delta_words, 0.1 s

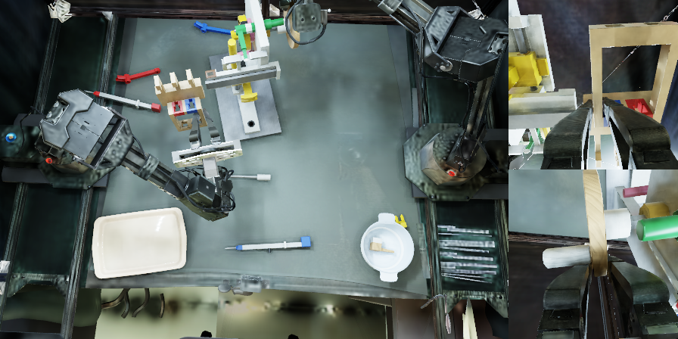R 70 707 563, -5 99 15, -99 -2 -16, 12. L -126 806 358, -20 0 98, -98 1 -20, 9. Camera 972, -1 96 27, 100 1 0

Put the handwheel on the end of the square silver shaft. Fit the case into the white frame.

R left 7 near 2 tipaway 0 close 12 L right 0 tipaway 0 close 9
